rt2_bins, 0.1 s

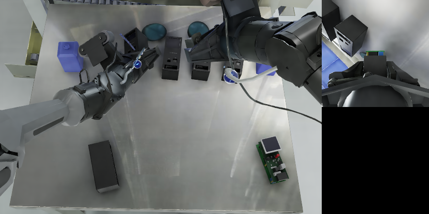R 352 -74 227, 59 33 -74, -44 90 5, 62. L 415 67 49, 74 -23 -63, -22 80 -55, 40. Camera -4 20 712, 41 -1 -91, 1 -100 2

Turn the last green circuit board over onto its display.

0 128 128 128 128 128 128 72 127 128 126 141 122 123 255
